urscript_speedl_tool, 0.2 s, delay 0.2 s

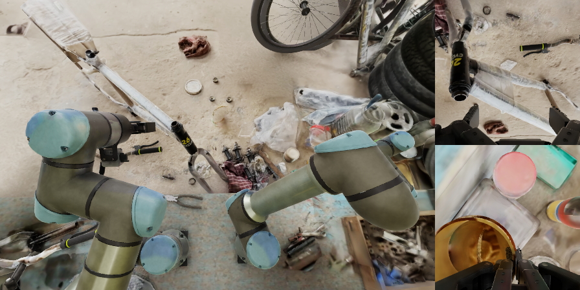R 704 971 297, 0 100 0, -65 0 76, 5. L -235 553 284, 1 87 49, -100 3 -3, 88. Camera 1135, 3 93 38, 100 -3 0

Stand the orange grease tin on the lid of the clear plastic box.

speedl(in_tool([-0.003, 0.001, 0.014, 0.00, 0.00, 0.00]), a=5) # right
rq_move(255) # right
speedl(in_tool([0.000, 0.000, 0.000, 0.00, 0.00, 0.00]), a=5) # left
rq_move(0) # left
